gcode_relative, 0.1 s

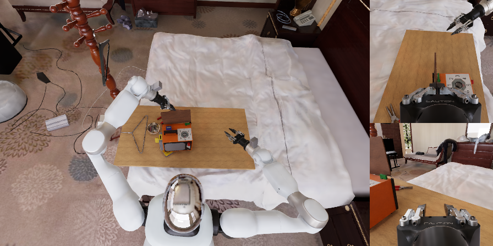R 584 -259 296, 74 58 -34, 62 -78 0, 41. L 615 102 444, 10 -62 -78, -99 -16 0, 4. Camera -92 1 1411, 54 3 -84, 8 -100 2

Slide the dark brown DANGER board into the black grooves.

T1 G91 G1 X0.0 Y0.0 Z0.0 A0.0 B0.0 C0.0 S40.3
T2 G91 G1 X0.2 Y-0.2 Z-2.2 A0.7 B0.0 C0.1 S0.0
